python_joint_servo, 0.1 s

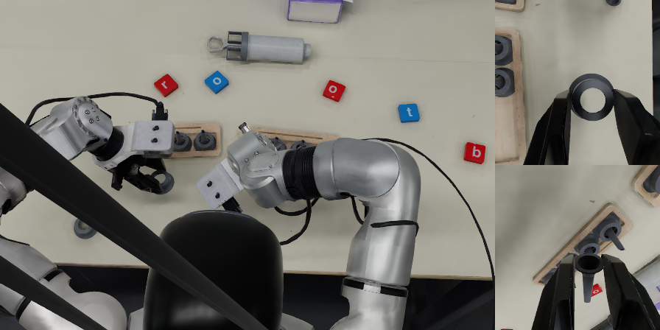R joints -116 -29 109 -12 29 49 41, 314 -19 85, 36 -3 -93, 72 65 26, 21. L joints -93 76 -98 0 -55 16 -61, 272 128 94, -9 -54 -83, -99 -3 13, 31. Camera -77 -31 955, 40 3 -91, 7 -100 0
right.servo_j([-2.022, -0.509, 1.903, -0.217, 0.501, 0.850, 0.716])
right.gripper.move(0.021)
left.servo_j([-1.626, 1.322, -1.703, -0.004, -0.963, 0.273, -1.057])
left.gripper.move(0.031)

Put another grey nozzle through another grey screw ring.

right.servo_j([-2.088, -0.463, 1.993, -0.280, 0.397, 0.864, 0.689])
right.gripper.move(0.010)
left.servo_j([-1.672, 1.249, -1.667, 0.085, -1.055, 0.362, -1.084])
left.gripper.move(0.020)
